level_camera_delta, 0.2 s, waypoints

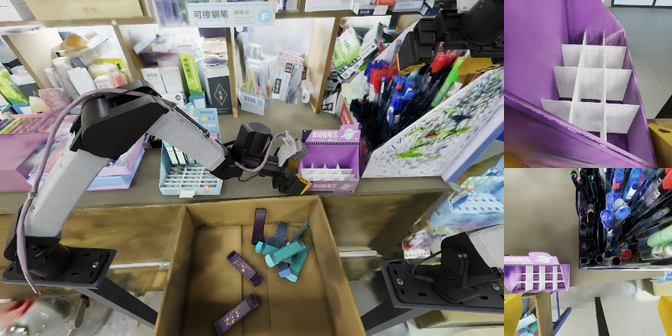R 332 171 415, 3 86 51, 100 0 -7, 94. L 135 461 420, 94 34 1, 2 -5 -100, 74. Camera 499, -2 72 69, 100 2 0

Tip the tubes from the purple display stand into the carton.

R500500500 L501502510505495501493
